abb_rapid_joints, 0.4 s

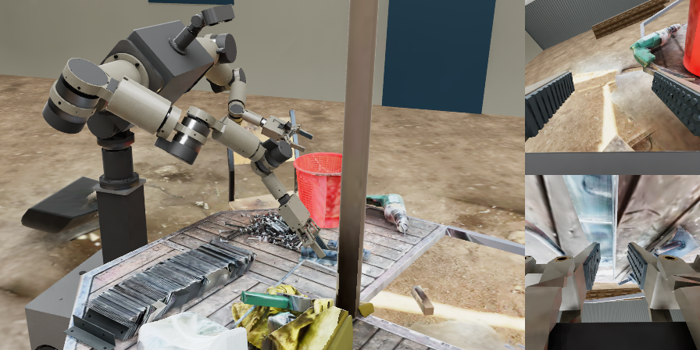R joints 10 113 145 15 -129 33 -98, 579 -108 31, 61 4 -79, -2 100 4, 30. L joints 35 31 -10 -117 58 69 -94, 370 464 172, 94 3 -34, -9 -94 -32, 76. Camera 966 -1674 852, -32 88 -34, 94 34 0
T_ROB_R: MoveAbsJ [9.9,113.1,145.1,14.9,-129.0,33.2,-98.2], vmax, fine, tool0;
T_ROB_R: g_MoveTo 29.9;
T_ROB_L: MoveAbsJ [35.5,31.5,-10.3,-116.5,58.2,68.6,-94.3], vmax, fine, tool0;
T_ROB_L: g_MoveTo 75.6;

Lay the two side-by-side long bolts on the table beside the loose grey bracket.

T_ROB_R: MoveAbsJ [13.9,111.2,143.1,22.6,-129.0,36.3,-93.4], vmax, fine, tool0;
T_ROB_R: g_MoveTo 30.6;
